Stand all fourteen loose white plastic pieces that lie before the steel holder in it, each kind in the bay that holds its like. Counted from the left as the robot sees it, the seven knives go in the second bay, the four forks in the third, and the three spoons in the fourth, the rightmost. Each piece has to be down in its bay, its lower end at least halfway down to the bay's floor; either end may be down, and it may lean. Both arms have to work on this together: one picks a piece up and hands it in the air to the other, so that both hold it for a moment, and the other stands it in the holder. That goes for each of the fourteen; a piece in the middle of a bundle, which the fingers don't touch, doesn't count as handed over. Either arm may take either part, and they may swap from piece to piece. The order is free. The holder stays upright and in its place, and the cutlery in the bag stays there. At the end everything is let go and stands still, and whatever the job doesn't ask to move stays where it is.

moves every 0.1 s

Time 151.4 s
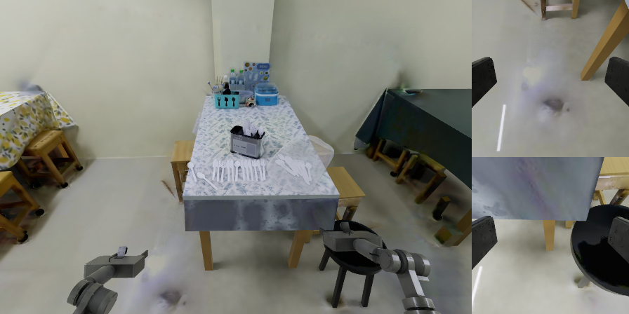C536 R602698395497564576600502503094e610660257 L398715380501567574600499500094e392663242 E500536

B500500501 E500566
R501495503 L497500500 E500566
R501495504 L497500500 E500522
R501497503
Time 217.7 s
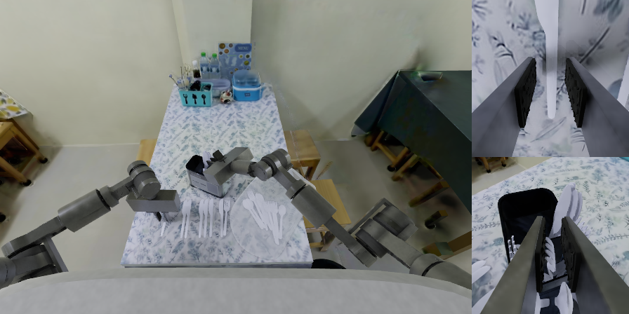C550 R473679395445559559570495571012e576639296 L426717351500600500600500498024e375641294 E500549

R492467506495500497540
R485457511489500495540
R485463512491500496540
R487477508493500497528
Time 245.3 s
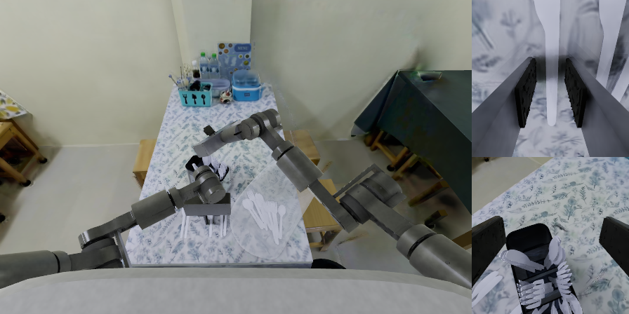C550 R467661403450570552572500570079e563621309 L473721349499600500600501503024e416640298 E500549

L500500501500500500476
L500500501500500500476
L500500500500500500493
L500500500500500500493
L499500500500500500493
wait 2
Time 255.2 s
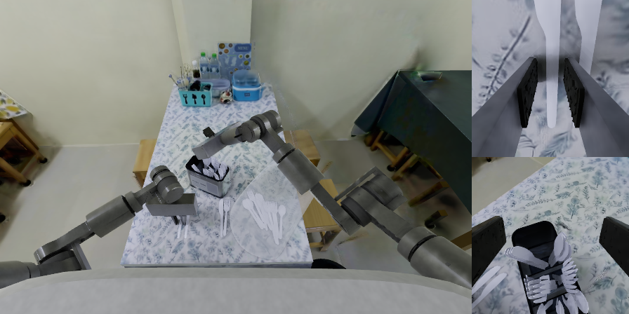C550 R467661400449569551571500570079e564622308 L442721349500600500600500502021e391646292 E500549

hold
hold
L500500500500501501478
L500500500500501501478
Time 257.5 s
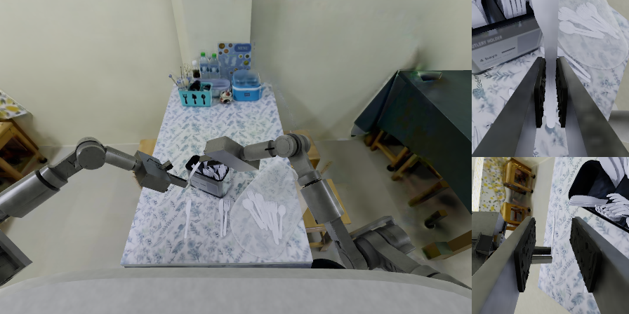C550 R470657377427560534567573514028e571640292 L453675365566574514550471419008e352629294 E500549

R482514509
R480514508
R488507505500500500472
R497500501500500500472e503498504
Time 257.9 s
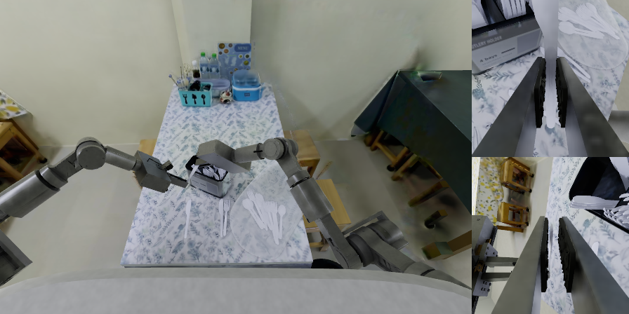C550 R464662379427560534567573515005e567638293 L453675365566574514550471419008e352629294 E500549

R500499500500500500492e505499503
hold
hold
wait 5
R500499500500500500507 L500499500500500500517
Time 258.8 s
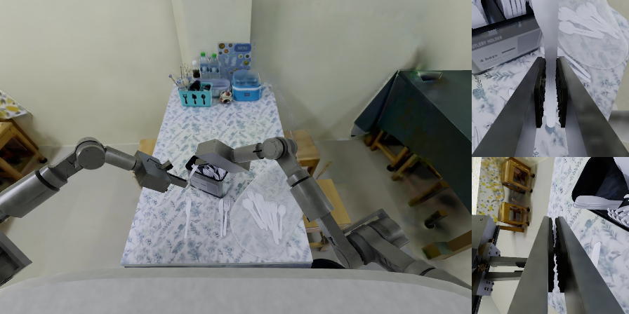C550 R464662379427560534567573515002e568638294 L453675365566574514550471418013e352629294 E500549

L500499500500500500517
R499491504504499498500 L492491498500500500505
R498481508508497495500 L485483497
R496466513515493489500e502478526 L485497492495490506500
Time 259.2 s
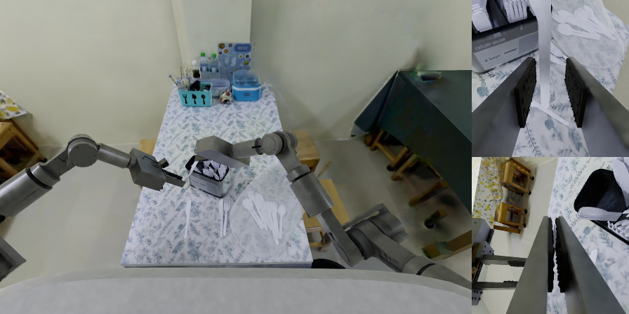C550 R464657382430561537570567523002e568635297 L449671365564575516554470421024e350628294 E500549

R494454517520491485500e500469533 L487513486489481513500
R493451517523490484500 L495525484488478516500
R491454514524490484500 L502533485487476517500
R493465514523491484500 L504535484486476517500
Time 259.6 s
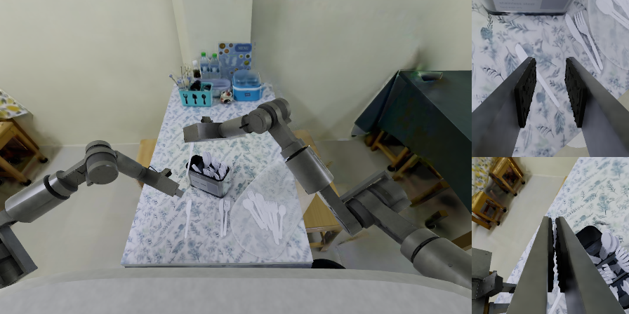C550 R461638389439562548577535553002e567623309 L447683357538591517584474452024e360632296 E500549

R495475515522491484500 L503535485486476518500
R497487517520491486500 L504535485486476518500
R500498518519491487500e496498500 L505533485487476517500e563516505
R501502514514494490500e494503495 L504538486489480514500e555518495
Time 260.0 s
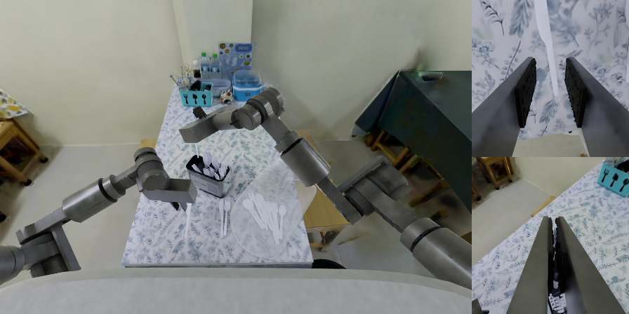C550 R460633396444559559573500569002e566618312 L448699351508600506599493490024e382638300 E500549

R501503508508497494500 L502545488490484511500
R501509504504498497500 L498537494495492506500
R501517502 L497526498
R501528502e497516486 L499518499e508509488
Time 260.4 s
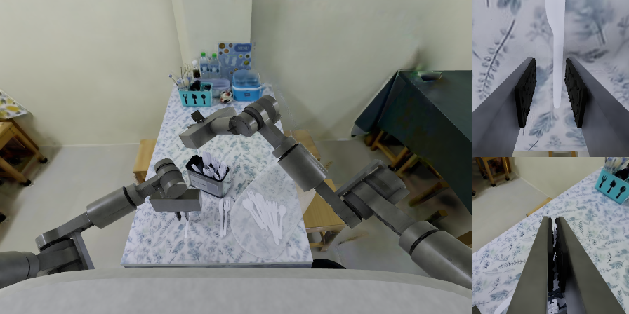C550 R459638398445557560570493571002e565621310 L447713349500600500600500501024e391642297 E500549

R502540502e497521481 L501511499e511508490
R503552502 L504507499
R503558502 L502505500
R503556502 L502503500
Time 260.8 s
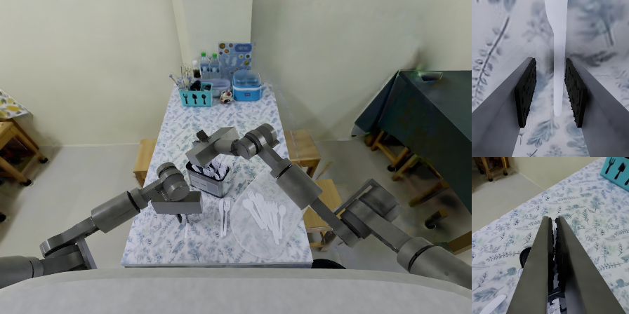C550 R460660399445557560570493571002e565629303 L448716349499600500600501501024e393644295 E500549

R503552502 L502502500
R502536501 L502502500
R501520500 L502501500e507503496
R500509500500500500514 Le507503495
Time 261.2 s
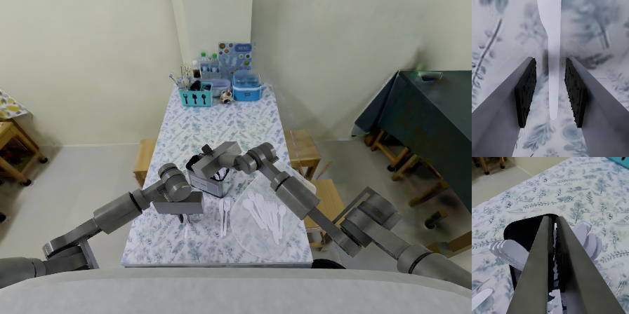C550 R463676400446558560571494570007e566632300 L449717349500600500600500501024e395645294 E500549

R500502500500500500507
R501482500498500499500
R504466500496500499500
R510465501491501497540
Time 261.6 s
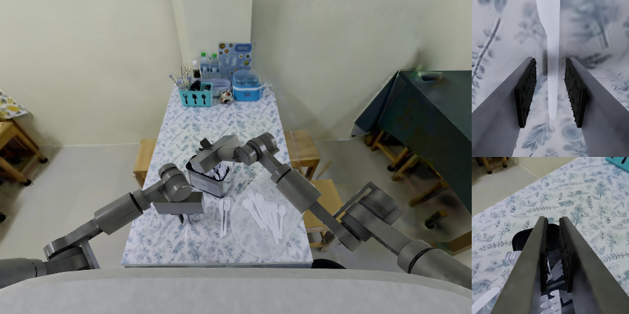C550 R463667399446562557570496571018e565629303 L449717349500600500600500501024e395645294 E500549

R516471501486501494540
R509483501491500496540
R501493502499500500531
R501500500500500500516
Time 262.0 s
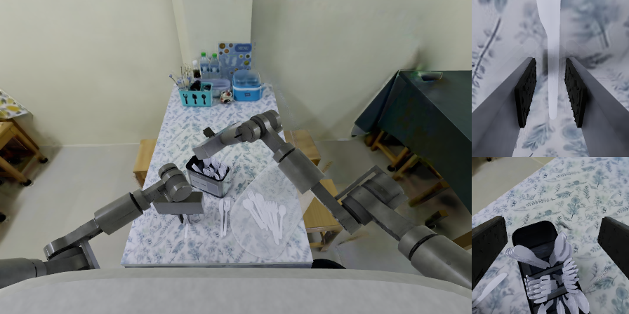C550 R467661400449570551571500570076e565622309 L449717349500600500600500501024e395645294 E500549

hold
hold
hold
L501503500
L502505500
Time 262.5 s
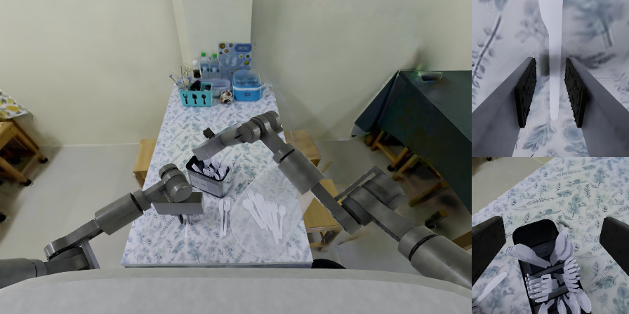C550 R467661400449570551571501570079e565622308 L449718349499600500600501501024e396645293 E500549

L502506500
L501506500
L500504500
L500503500
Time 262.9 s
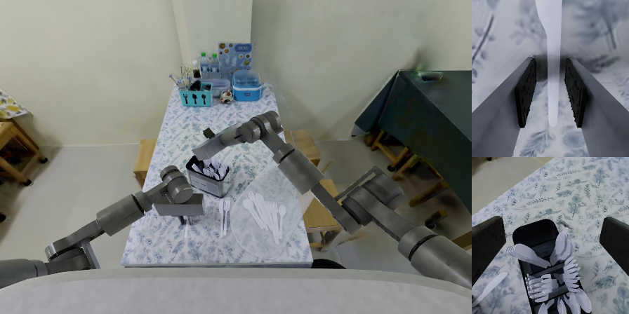C550 R467661400449570551571501570079e565622308 L449720349499600500600501501024e396645293 E500549

hold
hold
L500499500500500500476
L500500500500500500476
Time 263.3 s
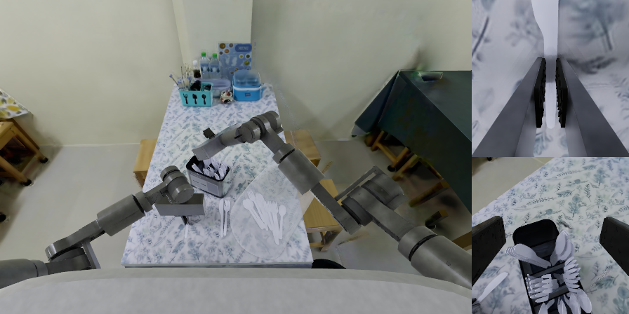C550 R467662400449570551571501570079e565622308 L450721349500600500600500501008e396646293 E500549

L500500500499500500493
L500499501500500500493
L500499500500500500493
hold
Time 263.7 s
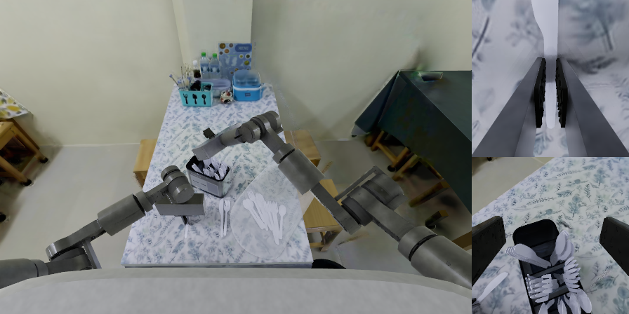C550 R467662400449570551571501570079e565623308 L450721349500600500600500501008e396646293 E500549

R501499497497502502460 L500490501507500500493
R501498493495503505460 L500480502513500500493
R503496486490507510469 L500463503518507495493
R506495480485510514484 L501448506522514491493e466514469
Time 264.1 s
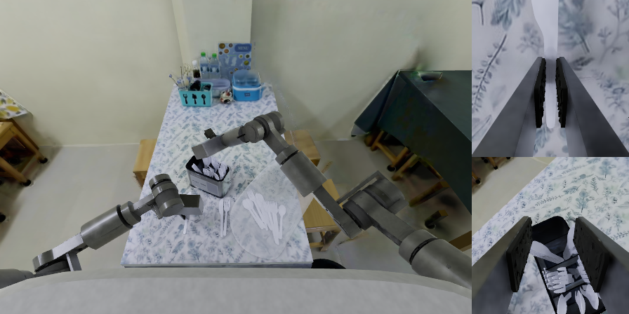C550 R467659395445570547575517564032e566625306 L450708350506597521600495493008e387648287 E500549

R507495478483511516494 L500450507517522488493e459505478
R506494477482512517500 L503454507510528485493
R507495476481512517500 L501456512508529485493
R507495476482511517500 L501456516508529485493
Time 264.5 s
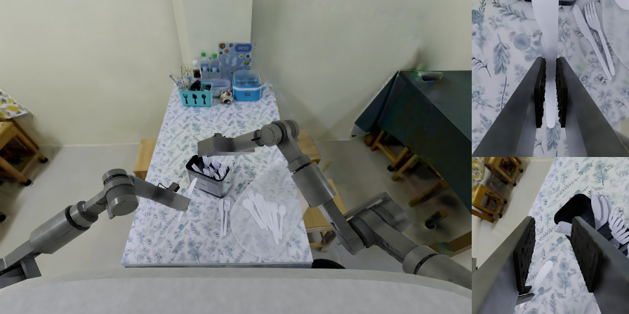C550 R469657386436566539577548543029e569632301 L452691353534590528587480456008e369646283 E500549

R507494477483511516500 L501460522508529484493
R506495478483510515500 L501464526508529484493
R504497484489507511500 L500474523506521488493
R503498490493505506500 L500481518504513492493
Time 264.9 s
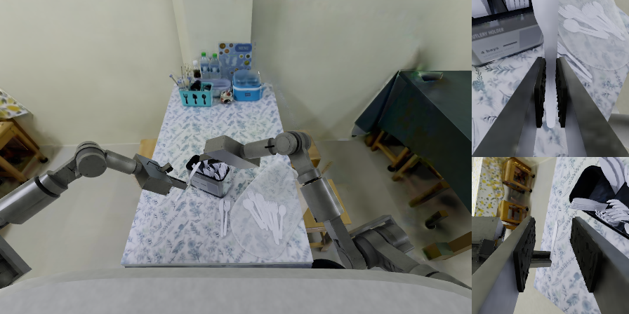C550 R471655376428560534568572517028e570640292 L453676364564575516553471420008e352632292 E500549

R493506499496502503500e503500501 L501491509502506496493
R484513507e500495507 L501496503
R482514509
R481513509
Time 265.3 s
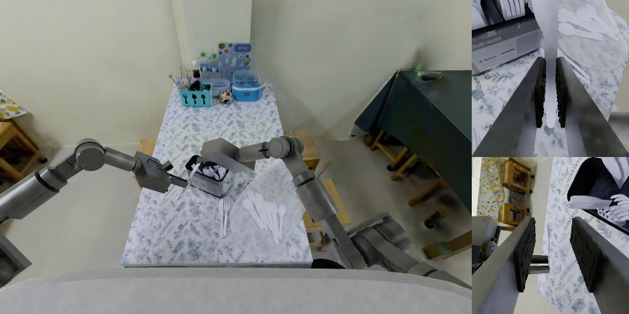C550 R467661379427560534567573514028e570639293 L453675365566573514550471419008e352630293 E500549

R489507504500500500471
R497500501500500500471
R500499500500500500492
hold
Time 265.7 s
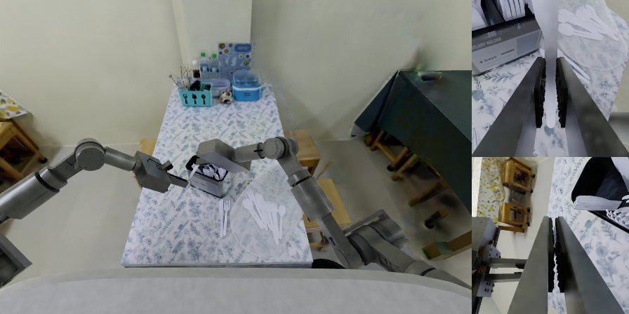C550 R464662380427559534567573515002e568638293 L453675365566573514550471419008e352630293 E500549

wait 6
R500500500500500500507 L500500500500500500517
L499500500500500500517
R499490504504498497500 L493492498500500500506
R498481508508497494500 L487485496
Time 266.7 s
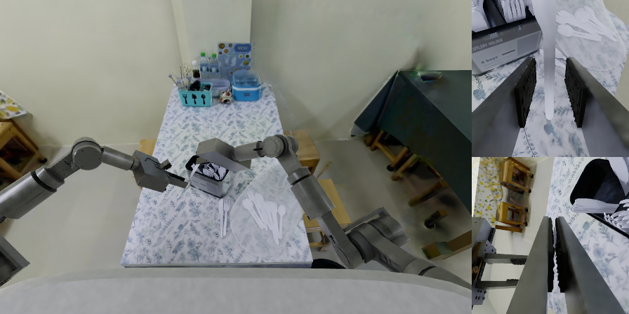C550 R464660381429561535569570518002e568636296 L452672364567573515550471419024e350629293 E500549

R495466513515494489500e502479525 L484483497
R493453517521491485500e500470532 L484483497
R492451517524490484500 L491491498
R492455515523490484500 L498498500
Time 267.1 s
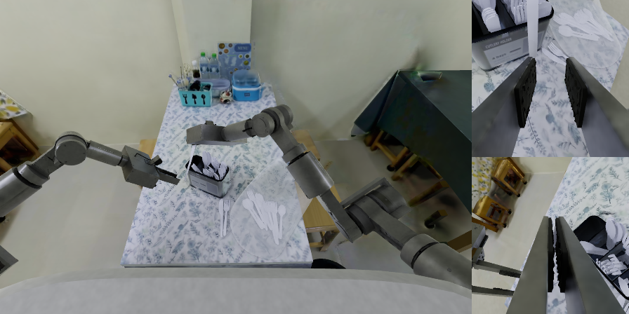C550 R462641388437563546577544546002e567625307 L446667364567573515550471419024e346626292 E500549

R493465515522490484500
R495476515522490485500
R498489516521491486500
R500498518519492486500e496497500
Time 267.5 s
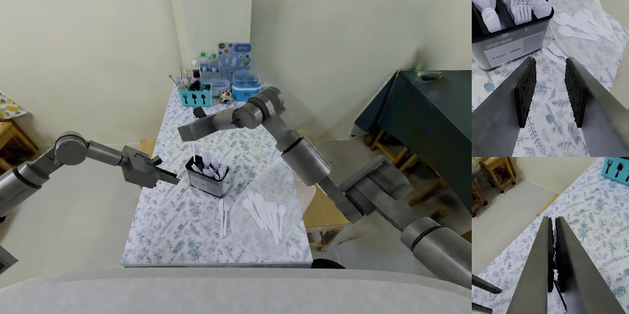C550 R460632395444560557574507566002e566618312 L446667364567573515550471419024e346626292 E500549

R501502514514494490500e494502496
R500503508509496494500
R500510504504498497500
R501517502 Le497495502
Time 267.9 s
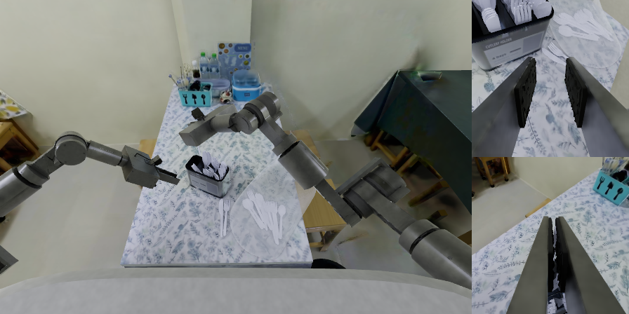C550 R459635398445557561571493570002e565620311 L447667364567573515550471419024e346626292 E500549

R502530502e498517486 Le497495503
R502541502e497521482
R502551501
R503557502
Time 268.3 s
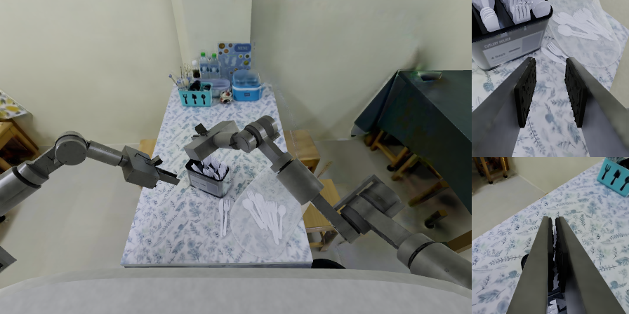C550 R460654399445557561571493570002e565627304 L447667364567573515550471419024e345625293 E500549

R503557502
R503553502
R502536501
R501520500
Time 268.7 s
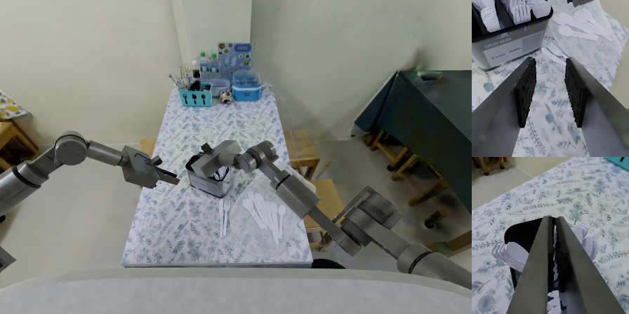C550 R463675400446558560571494570002e565632300 L447667364567573515550471419024e346625293 E500549

R500509499500500500514 L506506498497496503495
R500501500500500500507 L512512497495492506495
R500492500 L523521494492486510493
R500484500 L532529492489480514493
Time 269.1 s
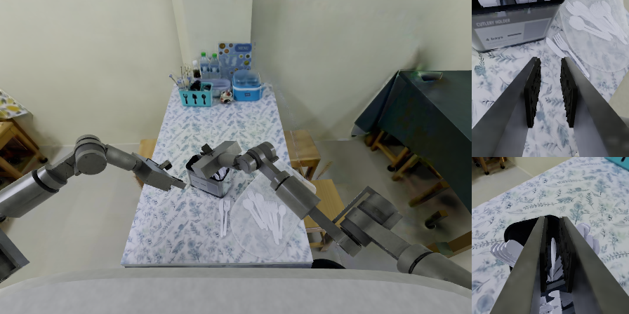C550 R462674399445558560571493570008e565631301 L453675362554582518569469434015e356629297 E500549

R506473506494500498540 L537530491489480515495
R511466512489501495540 L538530490488479515500
R510472513490501496540 L537531490487478516500
R508485510492500497531 L539530490487478516500e591513507
